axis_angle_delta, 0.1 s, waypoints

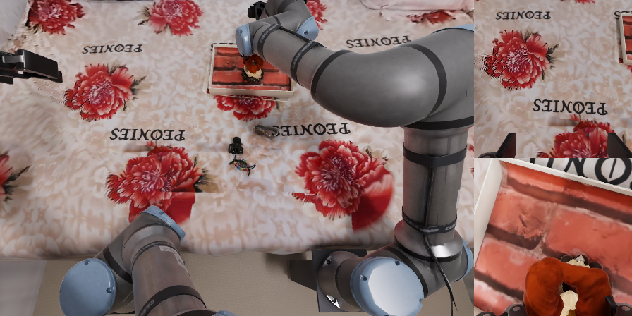R 763 -60 74, 7 28 -96, 30 -92 -25, 62. L 370 374 419, 47 2 -88, 2 -100 -1, 88. Camera 60 1 763, 39 0 -92, -1 -100 0

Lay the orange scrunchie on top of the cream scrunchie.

right position: 0.1 -0.1 -1.2; rotation: -0.62 0.45 0.64 0.1; gripper: 5.0
left gripper: 8.8
